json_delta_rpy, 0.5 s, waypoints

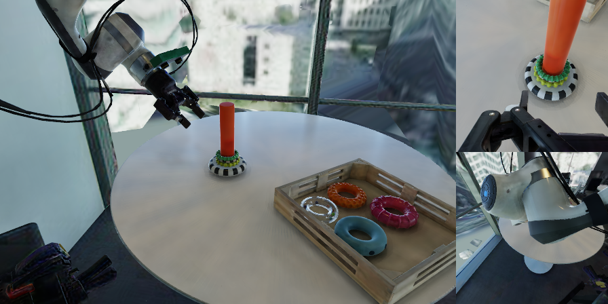R 629 241 128, 33 -69 -64, -90 -43 -1, 74. Camera 203 -438 458, 55 69 -48, 78 -63 0

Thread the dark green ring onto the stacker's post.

{"arm": {"position": {"x": -4.5, "y": 0.7, "z": 5.2}, "rotation": {"roll": -0.3, "pitch": 0.3, "yaw": 0.0}}}
